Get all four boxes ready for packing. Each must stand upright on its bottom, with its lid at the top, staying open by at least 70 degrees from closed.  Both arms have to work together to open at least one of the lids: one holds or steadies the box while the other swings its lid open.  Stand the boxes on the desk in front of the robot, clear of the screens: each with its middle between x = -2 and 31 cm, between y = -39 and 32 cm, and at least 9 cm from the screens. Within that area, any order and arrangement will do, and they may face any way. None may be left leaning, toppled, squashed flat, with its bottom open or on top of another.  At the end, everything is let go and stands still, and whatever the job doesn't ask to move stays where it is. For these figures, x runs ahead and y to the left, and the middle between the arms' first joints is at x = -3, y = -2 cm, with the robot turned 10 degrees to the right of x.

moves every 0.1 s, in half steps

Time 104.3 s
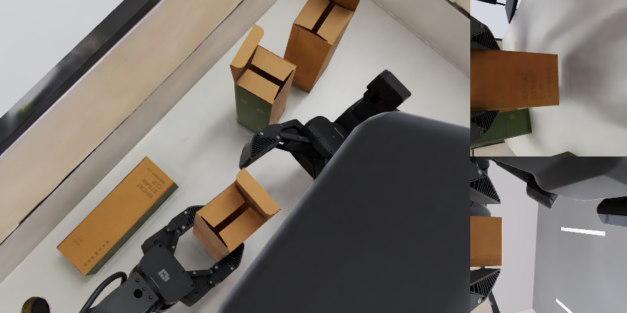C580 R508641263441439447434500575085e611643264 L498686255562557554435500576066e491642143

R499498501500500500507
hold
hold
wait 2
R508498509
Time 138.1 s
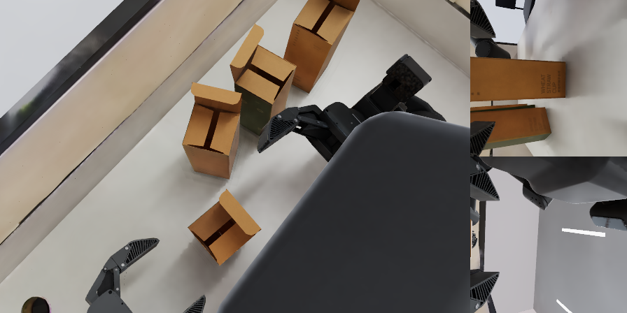C580 R513639266440440446434499575089e616639271 L484682242567546558434501575100e492638137

hold
hold
hold
hold
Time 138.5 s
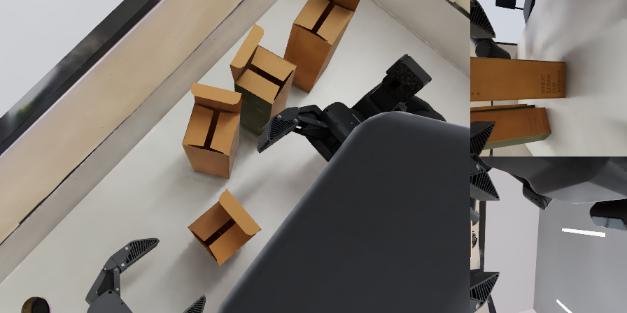C580 R513639266440440446434499575089e616639271 L484682242567546558434501575100e492638137

hold
hold
hold
hold
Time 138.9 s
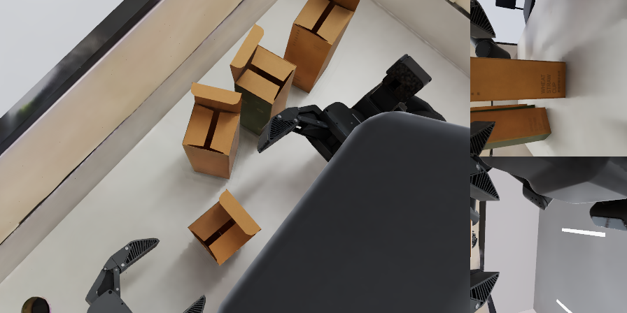C580 R513639266440440446434499575089e616639271 L484682242567546558434501575100e492638137

done
